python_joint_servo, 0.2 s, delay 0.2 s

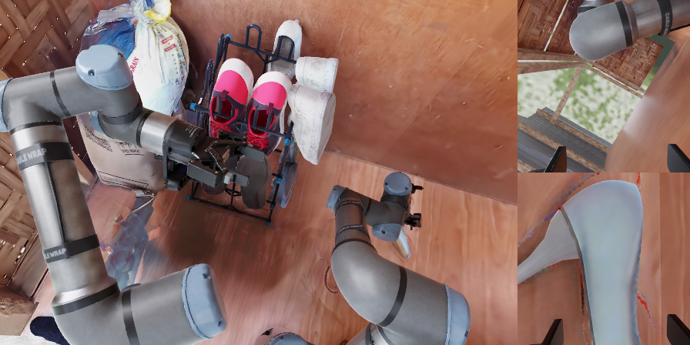R joints -96 -113 -113 -43 64 -4, 517 -516 49, -1 -44 -90, -5 -90 44, 88. L joints -53 -80 -81 -207 42 -24, 279 5 647, -9 -99 9, 87 -12 -48, 87. Camera 3 -14 1227, 42 2 -91, 28 -95 11
right.servo_j([-1.677, -1.965, -1.970, -0.747, 1.123, -0.070])
right.gripper.move(0.088)
left.servo_j([-0.929, -1.390, -1.411, -3.618, 0.737, -0.415])
left.gripper.move(0.087)

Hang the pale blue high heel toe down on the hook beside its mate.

right.servo_j([-1.683, -1.977, -1.970, -0.730, 1.125, -0.076])
left.gripper.move(0.088)
